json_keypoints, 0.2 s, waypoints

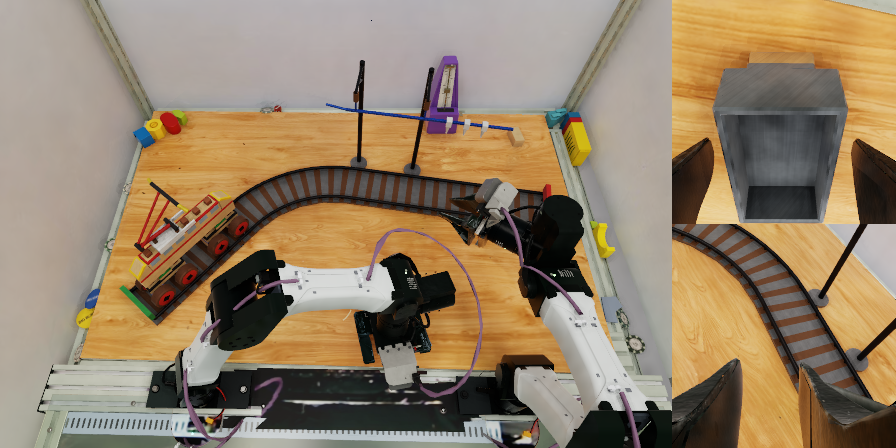R 285 -173 236, 59 81 -8, 79 -55 27, 30. L 118 -66 34, -15 -3 -99, -20 98 0, 76. Camera -178 10 953, 51 3 -86, 2 -100 -2
{"right": {"points": [214.8, -270.2, 244.9, 265.2, -159.6, 229.1, 304.9, -187.1, 242.6]}, "left": {"points": [135.9, -62.5, 152.6, 108.4, -19.3, 34.0, 127.3, -113.1, 34.1]}}

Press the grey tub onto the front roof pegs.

{"right": {"points": [214.8, -270.2, 244.9, 265.1, -159.5, 229.1, 305.0, -187.2, 242.7]}, "left": {"points": [135.8, -62.6, 150.2, 108.1, -19.0, 31.7, 127.2, -113.2, 31.6]}}
